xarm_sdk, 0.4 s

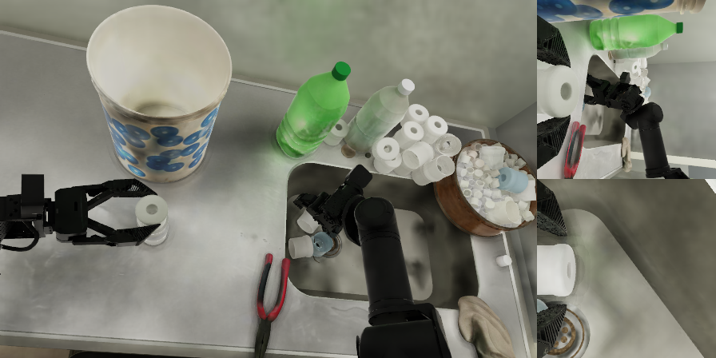R 518 -355 17, 19 -8 -98, -59 -80 -5, 78. L 396 40 280, 26 -95 -17, -96 -27 -1, 56. Camera 163 -4 984, 42 -20 -89, 6 -97 25
right.set_servo_cartesian([518.3, -354.5, 17.3, -177.0, -11.5, -37.1])
right.set_gripper_position(700)
left.set_servo_cartesian([395.7, 39.6, 279.8, -177.8, -80.0, -76.7])
left.set_gripper_position(503)

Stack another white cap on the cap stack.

right.set_servo_cartesian([518.6, -354.9, 17.7, -177.0, -11.5, -37.1])
right.set_gripper_position(399)
left.set_servo_cartesian([395.6, 39.6, 278.9, -177.8, -80.0, -76.7])
left.set_gripper_position(700)
